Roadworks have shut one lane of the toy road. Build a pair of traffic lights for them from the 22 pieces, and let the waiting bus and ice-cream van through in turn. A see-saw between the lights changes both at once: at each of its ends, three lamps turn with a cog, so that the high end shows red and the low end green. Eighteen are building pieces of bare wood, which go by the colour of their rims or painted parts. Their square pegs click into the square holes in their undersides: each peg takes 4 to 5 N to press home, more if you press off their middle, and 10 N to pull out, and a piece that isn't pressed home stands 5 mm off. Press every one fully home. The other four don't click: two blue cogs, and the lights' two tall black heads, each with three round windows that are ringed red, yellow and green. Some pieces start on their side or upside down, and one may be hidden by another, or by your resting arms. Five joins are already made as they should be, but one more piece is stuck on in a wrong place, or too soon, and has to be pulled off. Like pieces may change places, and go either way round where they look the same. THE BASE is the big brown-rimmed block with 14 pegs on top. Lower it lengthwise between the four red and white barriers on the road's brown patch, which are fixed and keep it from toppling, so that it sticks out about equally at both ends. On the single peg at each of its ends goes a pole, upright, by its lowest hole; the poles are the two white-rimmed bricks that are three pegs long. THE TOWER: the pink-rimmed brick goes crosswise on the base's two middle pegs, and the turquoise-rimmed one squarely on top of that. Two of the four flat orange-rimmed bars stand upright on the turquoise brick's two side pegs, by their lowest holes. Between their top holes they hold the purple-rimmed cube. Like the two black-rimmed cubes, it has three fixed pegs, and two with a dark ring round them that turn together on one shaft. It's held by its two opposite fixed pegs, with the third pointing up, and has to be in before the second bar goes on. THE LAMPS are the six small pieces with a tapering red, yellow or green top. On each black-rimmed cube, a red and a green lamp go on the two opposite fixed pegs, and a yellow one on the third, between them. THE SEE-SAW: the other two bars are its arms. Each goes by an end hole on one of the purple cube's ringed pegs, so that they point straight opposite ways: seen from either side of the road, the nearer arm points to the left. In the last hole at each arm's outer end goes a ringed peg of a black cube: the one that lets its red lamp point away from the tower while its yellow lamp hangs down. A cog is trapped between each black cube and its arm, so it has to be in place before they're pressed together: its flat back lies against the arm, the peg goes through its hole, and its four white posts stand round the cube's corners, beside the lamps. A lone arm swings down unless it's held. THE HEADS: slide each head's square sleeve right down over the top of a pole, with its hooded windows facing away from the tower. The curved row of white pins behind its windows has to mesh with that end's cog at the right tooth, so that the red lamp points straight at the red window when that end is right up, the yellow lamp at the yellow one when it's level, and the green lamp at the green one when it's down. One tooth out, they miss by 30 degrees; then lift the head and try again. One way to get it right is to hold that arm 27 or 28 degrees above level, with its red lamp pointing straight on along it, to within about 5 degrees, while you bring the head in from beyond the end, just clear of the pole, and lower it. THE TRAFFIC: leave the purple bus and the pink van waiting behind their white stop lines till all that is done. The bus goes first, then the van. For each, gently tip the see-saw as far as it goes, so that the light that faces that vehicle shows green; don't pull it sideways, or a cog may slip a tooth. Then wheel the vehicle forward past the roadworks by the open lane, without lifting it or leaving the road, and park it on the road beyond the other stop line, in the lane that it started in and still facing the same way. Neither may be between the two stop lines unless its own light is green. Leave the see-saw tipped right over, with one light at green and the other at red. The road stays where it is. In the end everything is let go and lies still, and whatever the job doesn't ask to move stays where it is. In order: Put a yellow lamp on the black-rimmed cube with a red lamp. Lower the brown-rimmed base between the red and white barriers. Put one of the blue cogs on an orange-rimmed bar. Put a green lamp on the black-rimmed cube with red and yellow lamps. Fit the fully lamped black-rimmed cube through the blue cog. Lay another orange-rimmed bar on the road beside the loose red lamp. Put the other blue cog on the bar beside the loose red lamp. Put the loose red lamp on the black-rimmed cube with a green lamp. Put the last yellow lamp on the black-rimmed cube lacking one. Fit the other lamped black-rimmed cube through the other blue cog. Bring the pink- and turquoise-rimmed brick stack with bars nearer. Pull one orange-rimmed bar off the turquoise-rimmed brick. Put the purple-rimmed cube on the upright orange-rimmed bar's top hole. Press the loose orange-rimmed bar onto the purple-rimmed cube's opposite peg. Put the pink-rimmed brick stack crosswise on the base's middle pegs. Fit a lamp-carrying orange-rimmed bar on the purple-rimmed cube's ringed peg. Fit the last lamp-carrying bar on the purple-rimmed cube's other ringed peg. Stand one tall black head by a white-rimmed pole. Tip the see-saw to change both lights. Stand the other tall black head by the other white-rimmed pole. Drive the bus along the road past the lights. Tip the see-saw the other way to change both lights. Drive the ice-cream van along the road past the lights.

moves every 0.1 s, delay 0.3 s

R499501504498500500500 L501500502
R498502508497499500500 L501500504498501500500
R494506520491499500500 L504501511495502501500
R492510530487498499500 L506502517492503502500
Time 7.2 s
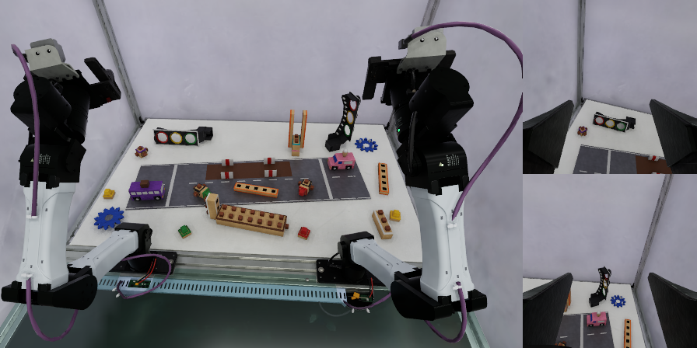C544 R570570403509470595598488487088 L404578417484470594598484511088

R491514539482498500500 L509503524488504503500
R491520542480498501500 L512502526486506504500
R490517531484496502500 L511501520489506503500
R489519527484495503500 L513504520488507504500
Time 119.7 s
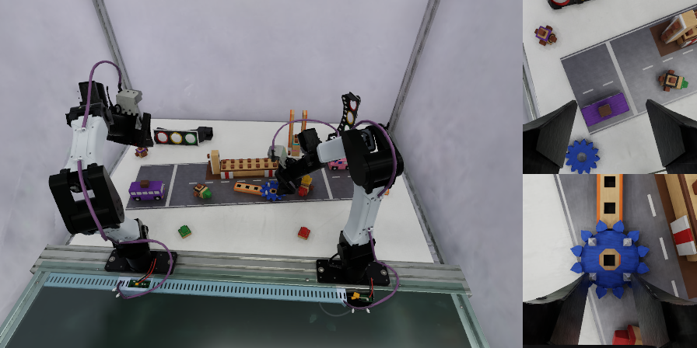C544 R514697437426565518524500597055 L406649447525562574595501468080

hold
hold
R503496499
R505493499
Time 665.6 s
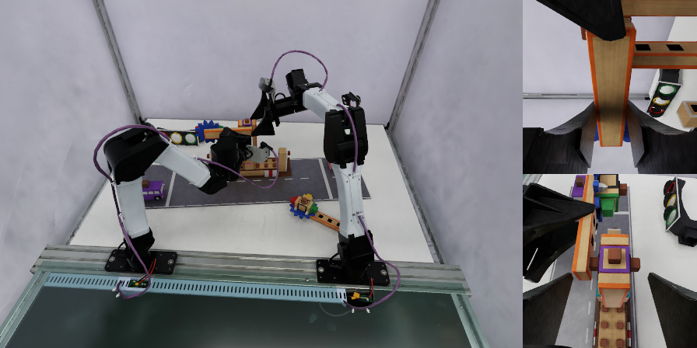C544 R491653469403525494494501600088 L474654464511498599501600502031

R492500498500503498500
R495500498500503498500
R497499498500504497500
R499499498500504497500
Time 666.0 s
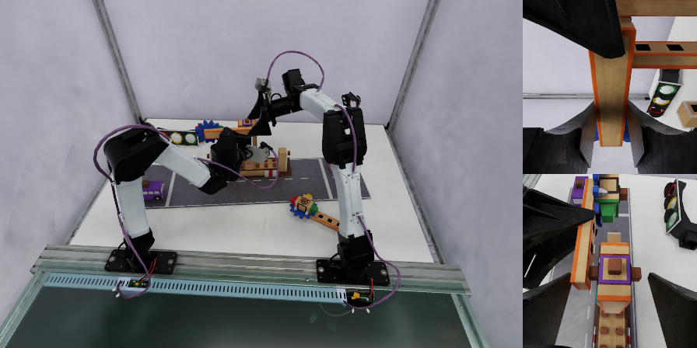C544 R488653469403525494494500600088 L474654464511498599501600502031

R500500498500503497500
R500499497500503498500
R500498497500503498500
R500498497500503498500
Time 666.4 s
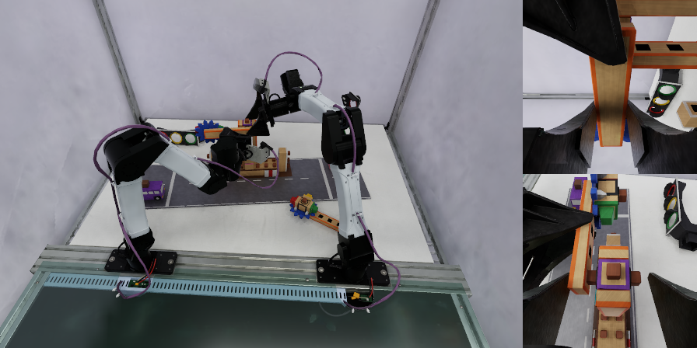C544 R487653469403525494494500600088 L474654464511498599501600502031

R501498497500503498500
R501498496500503497500
R501498496500502497500
R501498496500503497500
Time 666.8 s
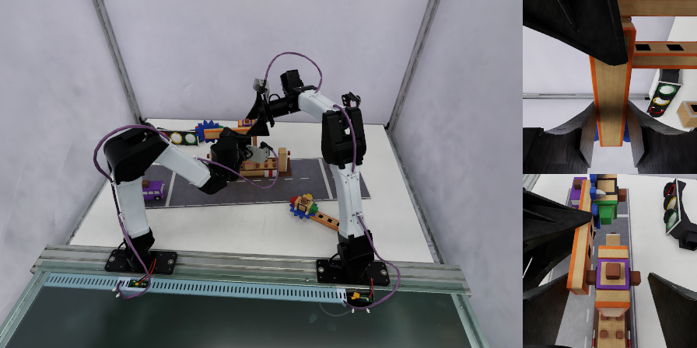C544 R487653470403525495495501600088 L474654464511498599501600502031

R501498496500503497500
R501497496500503498500
R501497496501502498500
R501497496501502498500
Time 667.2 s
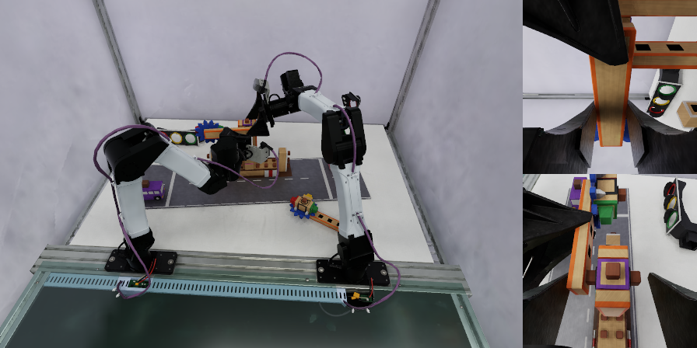C544 R487653469403526495495501600088 L474654464511498599501600502031

R501497496501502498500
R501497496500502498500
R501497496500502498500
R501497496500502498500
R500497496500502498500
R501497496500502498500
R501497496501502498500
R501498497500502498500
R500499497500502498500
R500500497500502498500
R500500497500502498500
R500500497500502498460 L500500503
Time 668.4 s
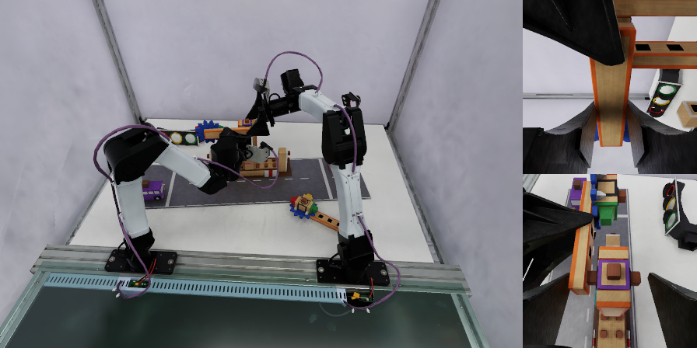C544 R487653469403525495495500600088 L474654464511498599501600502031

R500500497500502498460 L500500506
R500500497500502498460 L500499508499501500490
R501500500500503498460 L502500506
R501500503500502498460 L501500506
